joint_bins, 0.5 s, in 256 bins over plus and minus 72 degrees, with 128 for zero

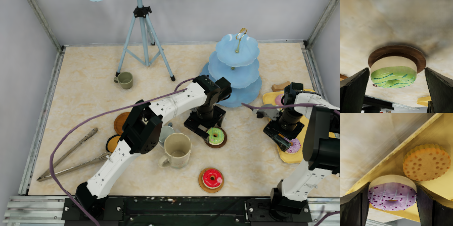R joints -10 97 54 -47 1 -58, 245 -384 16, -2 -1 -100, 74 -68 -1, 61. L joints -51 145 131 -76 5 -103, 280 -110 29, -7 -7 -99, 79 -61 -1, 81. Camera -172 9 979, 49 4 -87, 1 -100 -4

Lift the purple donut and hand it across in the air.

128 128 128 128 128 128 159 128 128 128 128 128 128 231
